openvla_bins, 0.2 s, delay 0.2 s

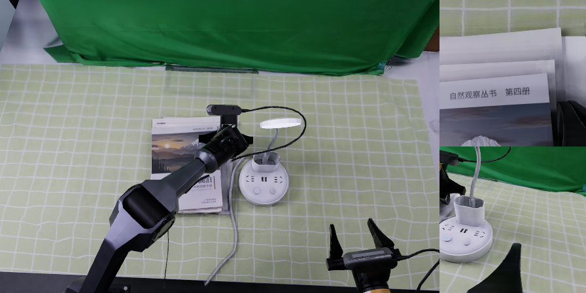R 286 176 761, -8 -77 63, 98 -16 -7, 76. L 11 -24 1014, -7 -5 100, 100 3 7, 0. Camera 949, 1 -38 -93

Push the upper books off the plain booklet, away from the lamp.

125 127 131 124 127 126 170 136 126 127 132 133 130 0
